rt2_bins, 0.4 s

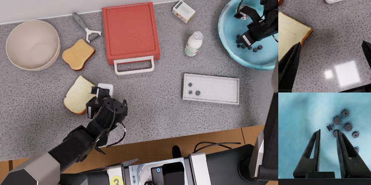R 459 -388 74, 19 15 -97, 51 -86 -3, 23. L 280 126 144, 62 -16 -77, -25 -97 0, 94. Camera 109 54 987, 22 -3 -98, -15 -99 0

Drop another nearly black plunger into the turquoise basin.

0 128 130 135 128 125 129 196 128 128 128 128 128 128 0
